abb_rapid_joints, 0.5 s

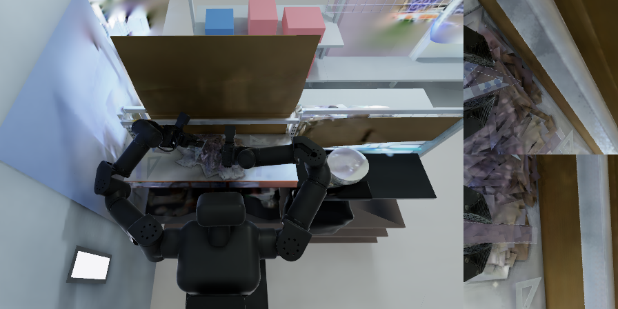R joints -114 -32 112 -121 -152 -12 -74, 501 -38 74, 61 -4 -79, -8 -100 -1, 27. L joints -76 49 -57 -95 87 70 -2, 558 125 57, 38 -53 -76, -68 -71 16, 41. Camera -134 -42 1161, 48 0 -88, 0 -100 0
T_ROB_R: MoveAbsJ [-113.6,-31.6,112.4,-121.1,-151.7,-11.8,-73.8], vmax, fine, tool0;
T_ROB_R: g_MoveTo 27.4;
T_ROB_L: MoveAbsJ [-75.9,49.4,-56.9,-94.6,86.6,70.2,-1.6], vmax, fine, tool0;
T_ROB_L: g_MoveTo 40.8;

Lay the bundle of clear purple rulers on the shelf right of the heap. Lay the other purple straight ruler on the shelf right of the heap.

T_ROB_R: MoveAbsJ [-115.1,-37.3,113.2,-124.0,-150.5,-9.3,-72.8], vmax, fine, tool0;
T_ROB_R: g_MoveTo 20.6;
T_ROB_L: MoveAbsJ [-78.4,52.5,-59.8,-96.3,76.7,70.2,-14.3], vmax, fine, tool0;
T_ROB_L: g_MoveTo 18.4;
